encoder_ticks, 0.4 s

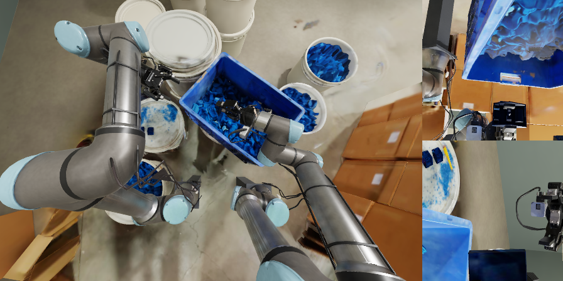R joints 76 -95 138 -169 -24 38, 474 43 799, 45 83 -33, 15 29 94, 39. L joints 101 -58 65 -36 -144 154, 529 243 826, -36 -89 -28, 93 -37 -4, 85. Camera 248 74 1308, 13 1 -99, 2 -100 -1
2915,973,3619,122,1777,2479,39,3194,1388,2792,1644,411,3801,85

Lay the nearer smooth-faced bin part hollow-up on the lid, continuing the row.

2920,989,3629,68,1788,2508,27,3091,1316,2950,1566,309,3792,85
